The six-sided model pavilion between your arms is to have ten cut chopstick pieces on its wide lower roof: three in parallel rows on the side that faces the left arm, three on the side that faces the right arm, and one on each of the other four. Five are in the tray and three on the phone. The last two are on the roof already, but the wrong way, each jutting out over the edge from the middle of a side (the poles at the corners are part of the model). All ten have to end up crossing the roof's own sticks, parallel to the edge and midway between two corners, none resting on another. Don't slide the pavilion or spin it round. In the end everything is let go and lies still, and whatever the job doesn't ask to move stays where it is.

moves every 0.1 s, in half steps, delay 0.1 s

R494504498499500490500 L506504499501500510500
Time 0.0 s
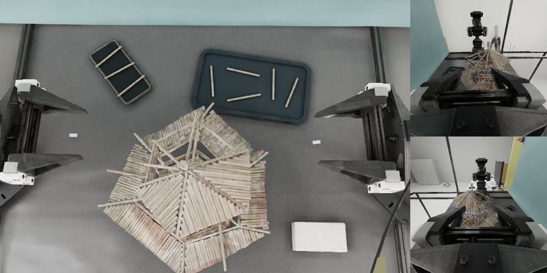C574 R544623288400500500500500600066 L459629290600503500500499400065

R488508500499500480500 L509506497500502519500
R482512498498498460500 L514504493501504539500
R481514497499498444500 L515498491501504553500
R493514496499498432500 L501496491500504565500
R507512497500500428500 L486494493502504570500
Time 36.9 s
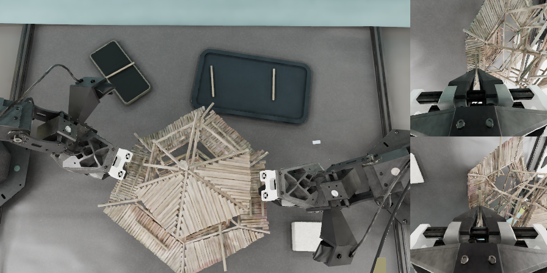C574 R529664274439579499421439497002 L468665282550585483581448472003

L503496499
L503496499
L503496499
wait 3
R496510499 L506510499
R489520498 L509520497
R490524501 L509520497
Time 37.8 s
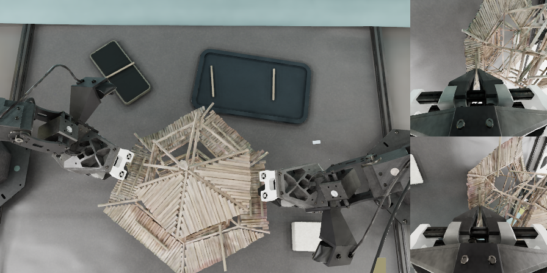C574 R528665273438579498421438498002 L469666281550585483581447473003

R494522501501502498498 L507518497
R496514502 L501512498
R501510503 L498508499
R502506501 L496506499
R504504501 L494506501
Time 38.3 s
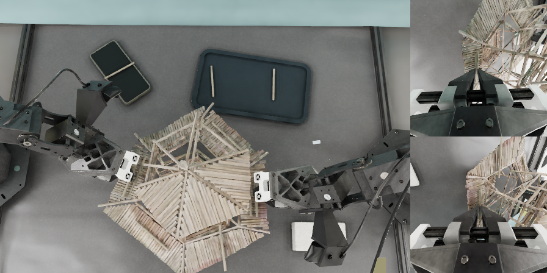C574 R527667273438579499421438498002 L470667281550585483580447473003

R504504501501500498514 L494506501502500501514
R504504501499500497508 L494504501502500501508
R503502499500498500505 L494504501
L494504498
L494504501
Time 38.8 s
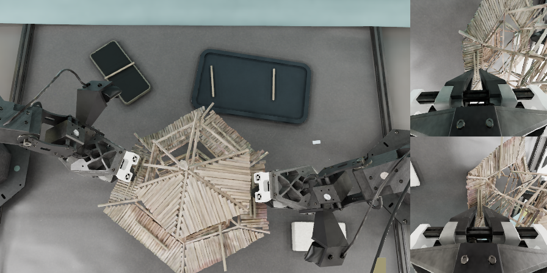C574 R527667273438579499421438498011 L470667281550585484580447473010

R503504502 L496502499
R503504502
hold
hold
hold
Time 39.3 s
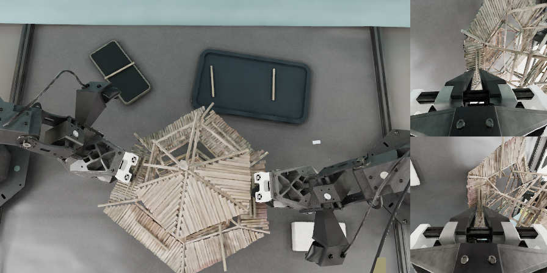C574 R528667273438579499421438498011 L469668281550585484581448473010

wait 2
R513484506499502497500 L491486511
R524468511 L482470520502502501500
R547466548498504484500 L468466567511514509500
R565472579497504472500 L461472613521524519500
R571498618495510461508 L464488646525530524509
R564514635494512458508 L470504655527534525509
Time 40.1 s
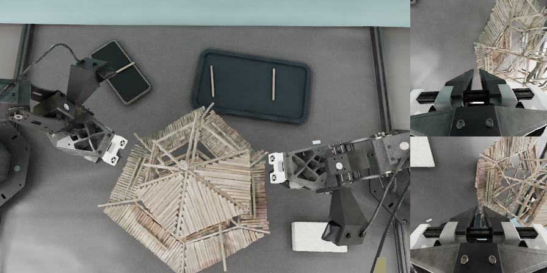C574 R539664287452588500412452496013 L461664296538591486579460454013

R548530649494512458505 L473526657525536528505
R536542653494510458500 L475538658522536529500
R520556655494510458500 L479550656519536529500
R510566655496508459500 L479560656519534529500
R496574644498506463500 L482572644516534527500
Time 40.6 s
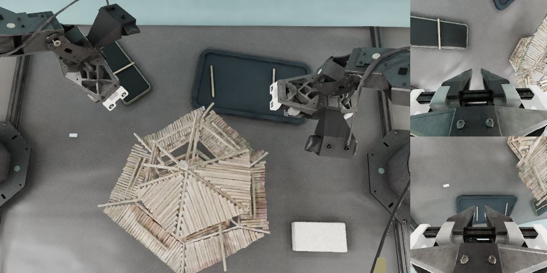C574 R548674321483598500402483504018 L455674329513599495566487426018

R489580634500504467500 L484576633514532526500
R485578603501502477500 L490576603510522518500
R487574575499500483500 L494570578507512512500
R489554543500498493500 L501552549503504502500
R490538522 L502534530
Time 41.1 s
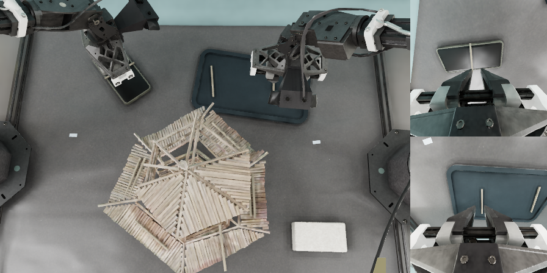C574 R546690341500600499400500508018 L452690347499600499553500415018

R491516511 L503514521
R494502506 L503502514
R493496503 L501498513
R495494504 L500496512
R496496502 L501496513
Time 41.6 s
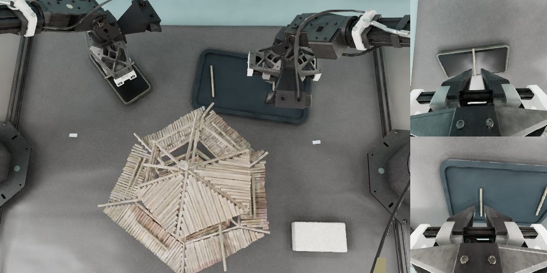C574 R546694342500600499400500507018 L453693349499600500553500415018

R496494502 L500496512
R497496501 L502496511
R497496501 L504498505
L503498502
hold
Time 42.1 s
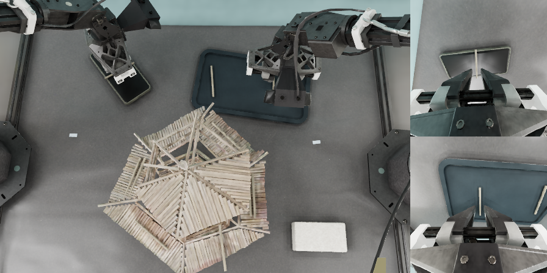C574 R545694343500600500400500507018 L453693350500600500553500415018

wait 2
R498512499 L502512501
R498524499 L503524499
R498528499 L501526498
R501524496 L498520499
R503514495 L495514497
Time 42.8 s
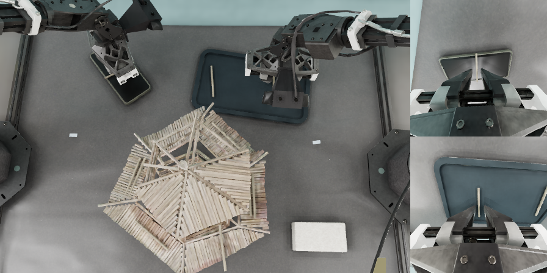C574 R544696343499600500400499506018 L454696351501600501554500416018

R506510494 L494508494
R506508494 L494506494
R506508494 L493506493
R506508494 L493506493
R506506494 L494506491
R504506493 L493506493
R505504496 L494504494
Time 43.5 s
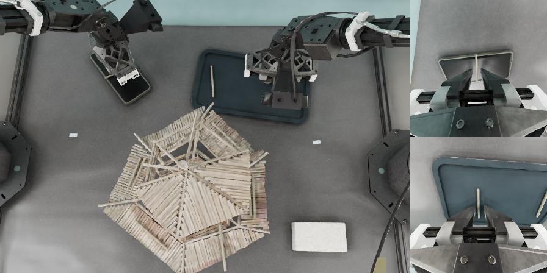C574 R545697343499600500400499506018 L453697351500600500554500416018

R502504497
hold
hold
hold
hold
R501500498501500498482 L500500500502500501482
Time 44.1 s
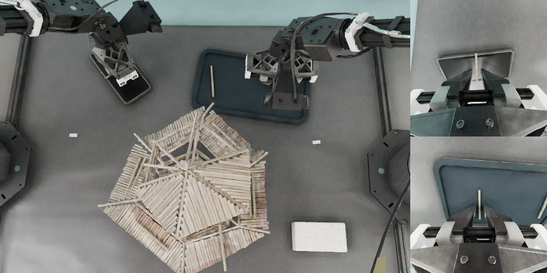C574 R545698343500600500400500506018 L453697350500600500554500416018

R501500498501500498482 L500500500502500501482
R499500497500500500493 L501500498500500500494
hold
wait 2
R506480499 L500490500
R510460499501498503498 L503480499
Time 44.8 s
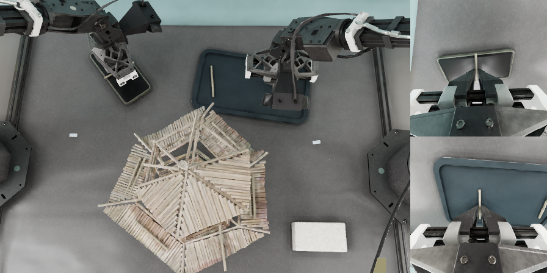C574 R545698343500600500400500506003 L453697350500600500554500416003

R540418500500498514498 L507454493497500498499
R567386503502498526498 L515428491496502495499
R597376499502500533498 L528410490494502491499
R610380486501502534498 L535404487492504487499
R608388459501500534498 L539406480488504485499
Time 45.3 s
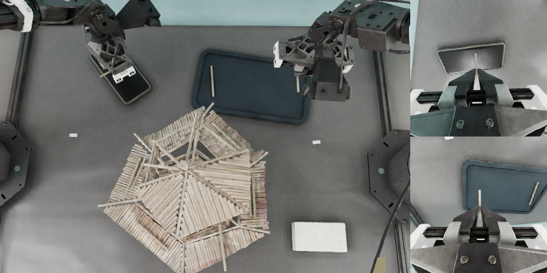C574 R558679341487599499401487502003 L453688347499600495554496416003

R606396441501500534498 L543408475487504484499
R588410410500500533498 L546410470484504485499
R573420390499500535498 L548412467484504485499
R538436369497500534498 L553416463483504482499
R512448357498500532498 L555418460483504482499
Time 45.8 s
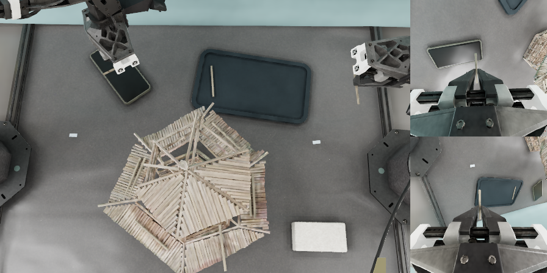C574 R577658323461592501408461499003 L460673340506598481552481417003

R482466366497498527498 L557424454482506481499
R465480379497494522498 L559428450480506480499
R454492403497494515498 L560436446480506480499
R450496419500494512498 L562444442480504480499
R438502431501494510498 L564458439480504480499
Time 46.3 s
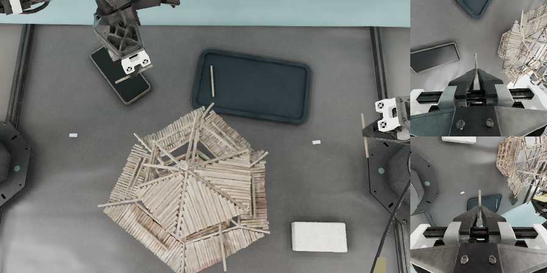C574 R572652294444583499417444500003 L472661328516592464546460421003

R426504434502496508498 L563468436477504480499
R401514432 L564484435478504483499
R380520428 L563494434478504483499
R363522436 L560504439482502483499
R358526447 L555514443485502486499
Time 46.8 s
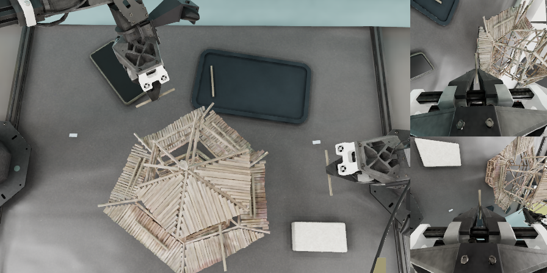C574 R552657279443582498418443498003 L483659314525583450540444428003

R376530466 L538524453489502491499
R394530478 L528528461494502494499
R427524488 L518520476
R448516495 L513514484
R467504500 L508504491
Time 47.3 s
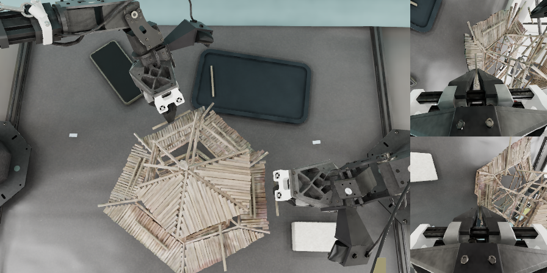C574 R535665273443582499418443496003 L489665307528580447538440430003

R476494503497504505498 L506500494
R481490504497504505498 L505496496
R482490505 L505496496
R485490505 L503496495
R485492505 L503496495
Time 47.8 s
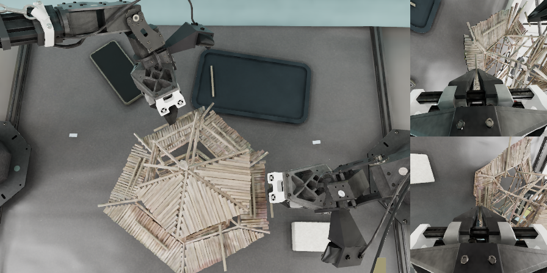C574 R534665273443582498418443497003 L489665307528580447538440430003

R488492504 L502496497
R492496502 L503496499
R494496501
hold
hold
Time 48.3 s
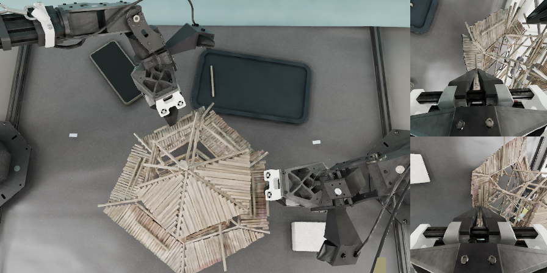C574 R532664274441581498419441498003 L489665306528579446537439430003

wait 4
R496510499 L507508497
R491522499 L510516492
R491520499 L508518491
R494518501 L504516491
R499514502 L499512494
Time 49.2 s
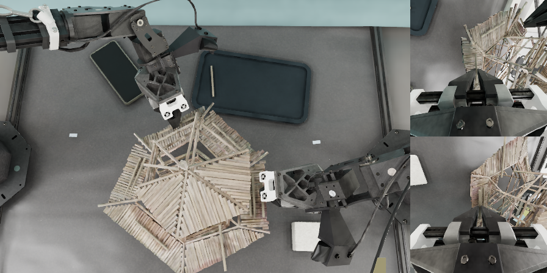C574 R530666273441581498419441498003 L491667305529579446536439429003

R503510502 L496510495
R506506502 L495508497
R507504500 L495504497
R507504500501500498514 L492506497499502502514
R507504500501500498508 L492506497499502502509
R506504502 L495504497
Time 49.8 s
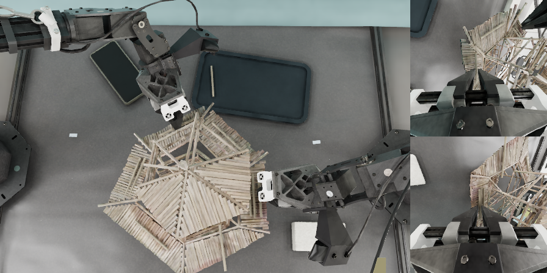C574 R529667274441581498419441498012 L491667305529579446536439429012

R507504500 L496504499
R507504500 L497502498
R504502501
hold
hold
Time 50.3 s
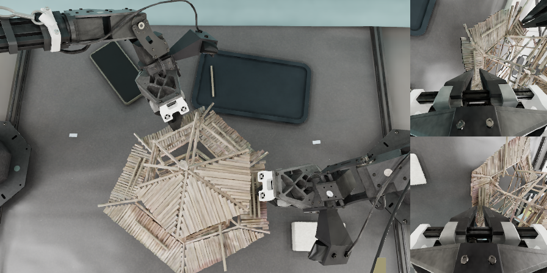C574 R530667274441581499419441498010 L491667305528579446536439429012

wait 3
R509482494 L498484513501498503500
R518466490 L497468527501494506500
R535438458 L513466561511470524500
R544418429 L528468595519446541500
R520422389501494484508 L541498613526430551507
R492434370505492467508 L546522616530424553507
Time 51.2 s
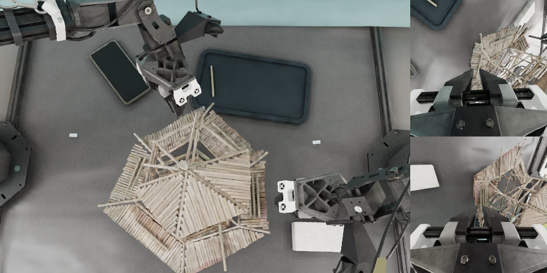C574 R537656264444583499417444498013 L493664316520589458568456441014

R450466379506492451505 L553546612533420548505
R421490391505490441500 L557560607538420544500
R401518428502490439500 L558574591539424535500
R393536459502492439500 L556582582540428526500
R412550488500496452500 L546580564532448516500
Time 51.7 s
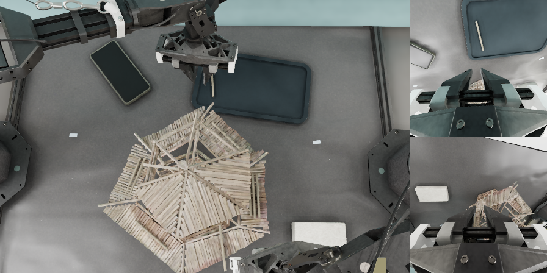C574 R522656243484599501402485488017 L503682337503599489600497492018

R432556501500498464500 L537574549524468506500
R461542501499498480500 L525550531516486501500
R479528498497498493500 L518528519511494498500
R487508498 L515504510507498497500
R491500499 L513490509505500496500
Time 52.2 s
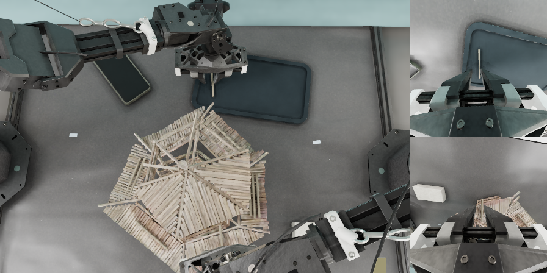C574 R514666243501600501401501487017 L507696343498600498600502506018

R494496501 L512484508505500496500
R496494499 L510482507505500496500
R496496499 L511482505505500496500
R497494501 L510482507505500496500
R496496502 L509484504505500496500
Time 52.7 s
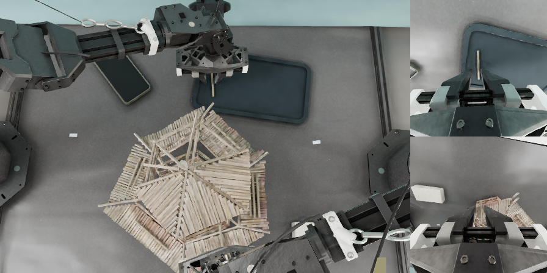C574 R514666243501600501401501487017 L507695343498600499600502506018

R496494499 L506488502
R494496501 L504490501
R497496501 L503490502
L502490501
R499496502 L501490503
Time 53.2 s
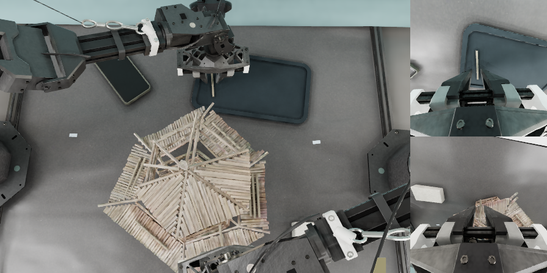C574 R513665243500600500401500487017 L508695344499600500600501506018

L502490501
L502494501
L500494500
L500496500
hold
hold
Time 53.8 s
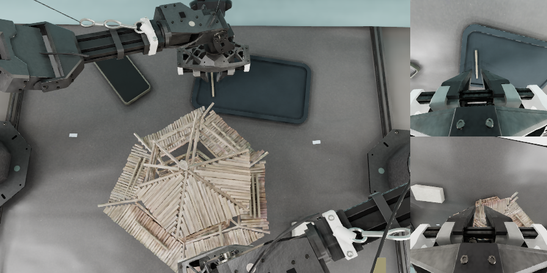C574 R513665243500600500401500487017 L508694344500600501600500506018

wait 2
R498512499 L500514500
R497522501 L501528498
R499526502 L499534497
R503528502 L494536498
R507524504 L491534496497500505500
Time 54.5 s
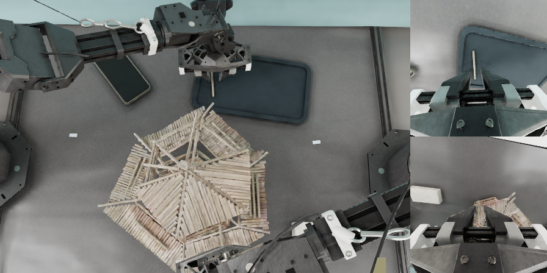C574 R512666242498600499401498487017 L509694344502600502600497506018

R507520504 L491532496496500507500
R507518504 L490530493496500507500
R508518503 L489532495496500507500
R508516503 L491530496497500508500
R508516503 L491530496497500508500
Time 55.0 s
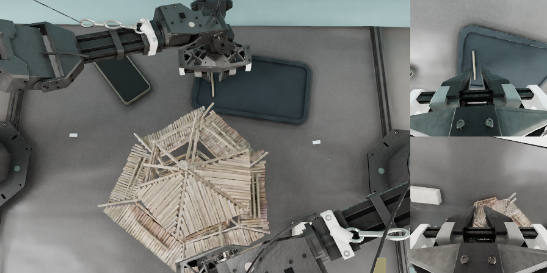C574 R512667243498600499401498487017 L509695344502600501600498506018

R506512502 L492522497
R504508501 L497512501
L498508499
L498504499
hold
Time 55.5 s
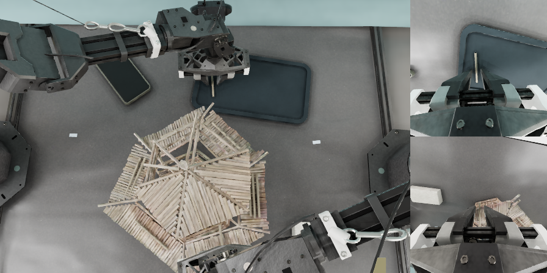C574 R513669243500600500401500487017 L508698344500600500600500506018

hold
R500500500500502500483 L500500500500500500482
R500500500500500500483 L502500501501500498482
R500500500500500500493 L500502500500500500494
hold
hold
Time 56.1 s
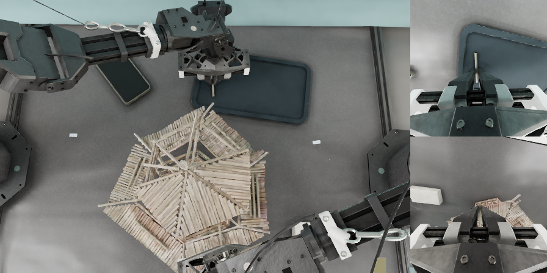C574 R513669243500600500401500487003 L508698344500600500600500506003

hold
R499492497502506501498 L494480498
R500484493503512502498 L489460495
R499478487510528507498 L457420481498504492499
R498474477517540511498 L433378470497510483499
R499472468519546515498 L415360458496514473499
R499476468520550518498 L399368450494516472499
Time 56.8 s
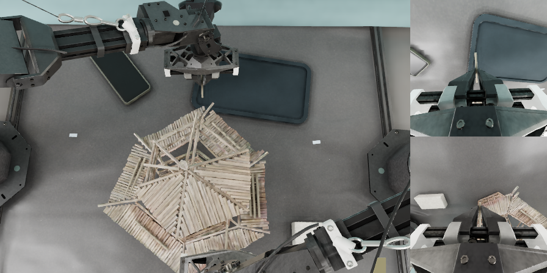C574 R514667242498600508400497509003 L500687339503600498600497501003

R493480478520552520498 L390386435494516472499
R489480483521554523498 L389400422496516473499
R487482491518554527498 L395416402495516471499
R483482496517554528498 L399430388495518471499
R481482504517554533498 L412448368495520471499
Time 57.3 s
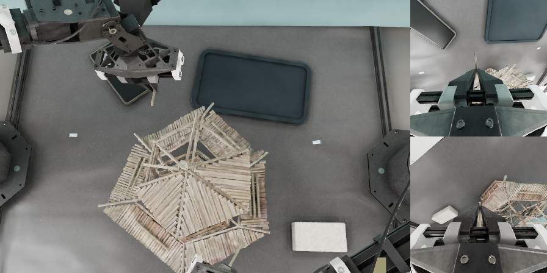C574 R513664239490596527419476553003 L475662320525597492596474488003

R479484510517554535498 L423462356495522471499
R476486518516550534498 L445488351496522469499
R476488522515548536498 L464504354498522470499
R476490522512540532498 L490530381498518477499
R480492520510530528498 L504548410498512484499
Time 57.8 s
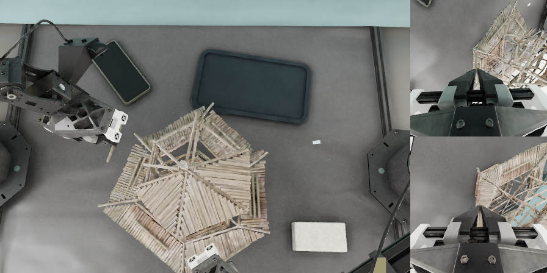C574 R509664244482588544455453576003 L464657289545588485584453473003

R485496516505516518498 L511548450500506493499
R488502511503506509498 L513540477
R492502509 L508532491
R495500508 L504522498
R496496507 L499518497
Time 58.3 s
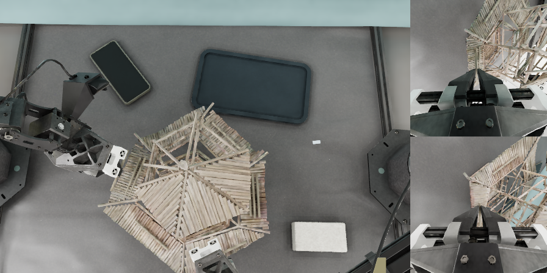C574 R507665245479586547463449578003 L466662282549586484581449472003

R497496505 L498518499
R497496505 L498516499
R497496505 L499516497
R497496505 L498512499
R498496503 L498506499
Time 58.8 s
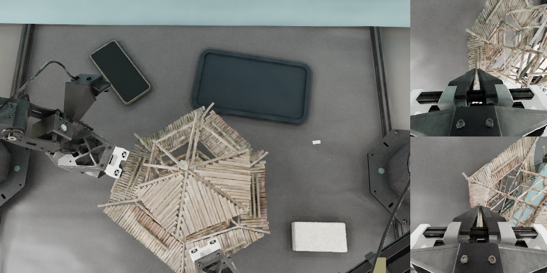C574 R507664246478585547464448577003 L466664282548587484582450472003

hold
hold
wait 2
R497508505 L504510498
R495518508 L509522497
R495522511 L509522497
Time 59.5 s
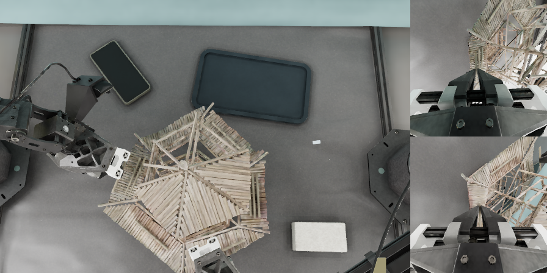C574 R506665246478585548464448577003 L466666282547587484582450472003

R497520508 L508518496
R499514504 L504508498
R499508502 L501504498
R500506500 L498500499
R501504498
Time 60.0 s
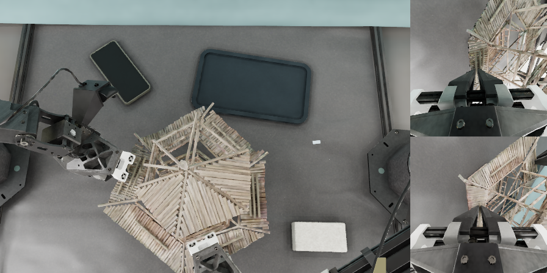C574 R506667248478585548465448578003 L467668282547587484582450472003

R501504498500498500514 L498498499499500502514
R501504498500498500508 L498498499499500502509
hold
hold
hold
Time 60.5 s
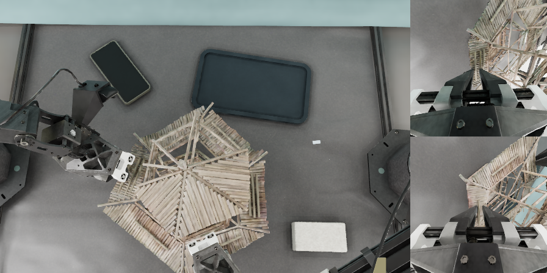C574 R506667248478585547464448577010 L467669282547587484582451472011

hold
L503496499
L503496499
L504496501
L504496501
L502498501
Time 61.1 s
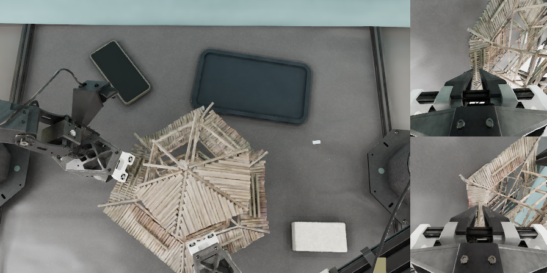C574 R506667248478585547464448577010 L467668281546587484583451472011

R501488496 L498486503
R503476492 L492474504
R508446481 L485446509
R509420468 L478424512
R510408463498500503529 L476418515502498497529
R511402462497498505529 L477422516502498497529
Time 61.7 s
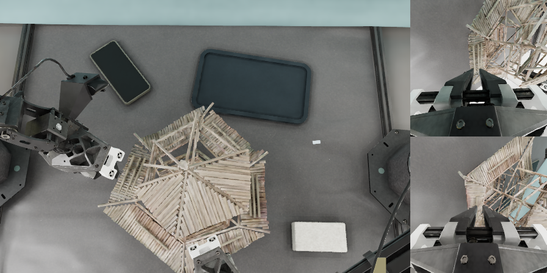C574 R507662246481585550464447576016 L463660282546587483582451471017

R509418472497498505517 L484444513501498498516
R507434478494498506500 L491460511
R503456485494498506500 L496478509
R500466488494500506500 L500488507
R500470488496498507500 L502494508
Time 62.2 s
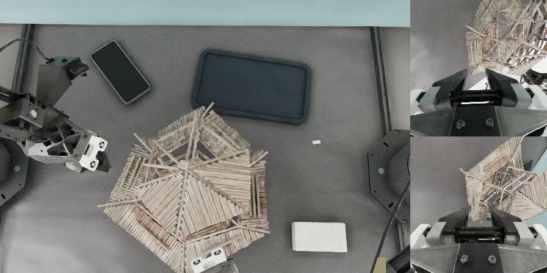C574 R508652243481584550464447576038 L460650283546587483582451471039

R500472488497498505500 L503496507
R500474488497498505500 L504496508
R499474490495498504500 L503496507
R500478493497498505500 L502498504
R501484496
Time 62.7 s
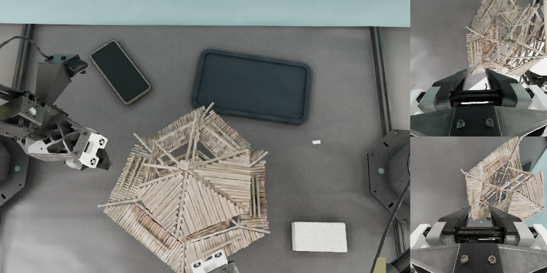C574 R508650242479585549464447577038 L460650283547587484582451472039

R501492498
hold
hold
hold
hold
